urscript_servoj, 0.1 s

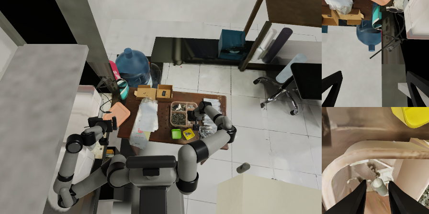R joints -55 50 -72 -74 -77 -49 -14, 429 -258 18, 9 14 -99, -3 99 14, 29. L joints 50 72 126 -142 8 -67 -70, 277 252 379, 79 1 -62, -1 100 0, 89. Camera -145 -37 1281, 47 0 -88, -1 -100 0
servoj([-0.9639, 0.8641, -1.2574, -1.2999, -1.3382, -0.8519, -0.2452]) # right
rq_move(171) # right
servoj([0.8656, 1.2588, 2.1995, -2.4791, 0.1433, -1.1661, -1.2295]) # left
rq_move(2) # left

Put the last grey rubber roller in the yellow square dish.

servoj([-0.9807, 0.8540, -1.2843, -1.3323, -1.2951, -0.8215, -0.3683]) # right
rq_move(212) # right
